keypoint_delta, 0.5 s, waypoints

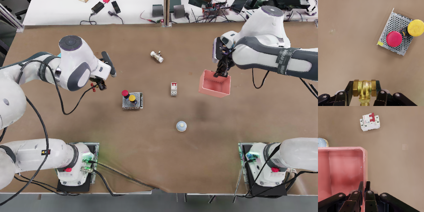R 282 701 408, -18 98 -7, 17 10 98, 3. L -324 739 378, -8 99 9, 44 12 -89, 39. Camera 938, -2 95 32, 100 2 0

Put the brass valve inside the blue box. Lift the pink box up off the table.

R479464421484498510485497501 L392523622481495538509503465
